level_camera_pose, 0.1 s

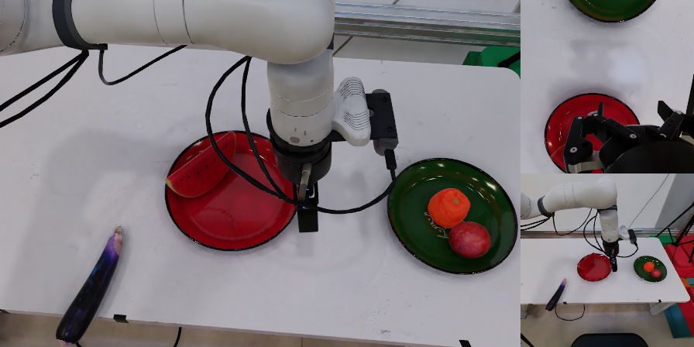R 72 681 342, 11 99 -2, 1 -2 -100, 88. Camera 801, 0 87 50, 100 0 0
R518670336511599498501498400088

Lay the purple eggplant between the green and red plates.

R510670333511599499512498401089
